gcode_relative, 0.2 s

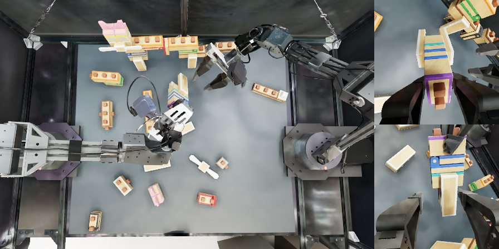R 214 -56 147, -50 72 -49, 45 69 56, 48. L 140 16 148, 69 -12 -71, 48 -66 58, 31. Camera 0 0 850, 11 -2 -99, 0 -100 2

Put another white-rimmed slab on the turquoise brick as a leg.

T1 G91 G1 X-2.1 Y-10.5 Z4.7 A-0.2 B0.3 C-0.7 S48.9
T2 G91 G1 X3.4 Y-1.0 Z0.6 A-0.1 B1.8 C1.5 S0.0
